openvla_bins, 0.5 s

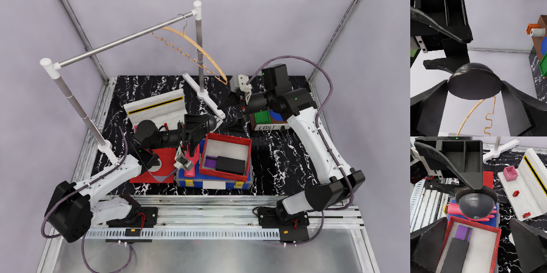R 56 -61 718, -96 19 23, -6 -89 46, 85. L 3 -38 736, 99 -11 -6, 11 46 88, 68. Camera 947, 0 -50 -86

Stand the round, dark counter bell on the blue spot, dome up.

114 129 132 128 130 130 255 129 128 130 127 127 127 162
